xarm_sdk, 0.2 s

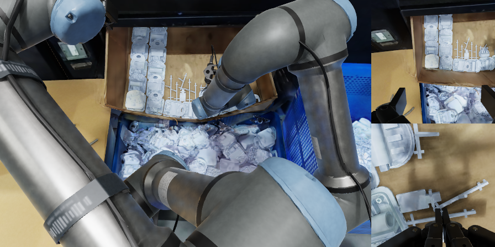R 667 -105 -34, 48 -9 -87, 86 -16 49, 2. L 374 281 485, 52 3 -86, 1 -100 -3, 88. Camera -146 22 856, 55 5 -83, 5 -100 -3
right.set_servo_cartesian([666.5, -104.6, -34.1, 150.6, 0.0, 79.5])
right.set_gripper_position(24)
left.set_servo_cartesian([373.7, 280.8, 484.8, -177.9, -31.1, -0.6])
left.set_gripper_position(850)

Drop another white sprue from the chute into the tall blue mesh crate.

right.set_servo_cartesian([659.2, -104.5, -17.0, 150.6, 0.0, 79.4])
right.set_gripper_position(0)
